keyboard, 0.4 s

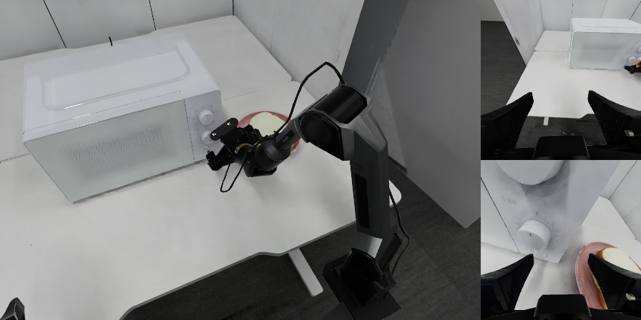R -41 653 598, -39 53 75, 79 -23 57, 100. L -355 461 86, -39 51 77, 88 -2 47, 100. Camera 727, 0 77 64, 100 0 0

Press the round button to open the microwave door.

R> a5 f3 w11
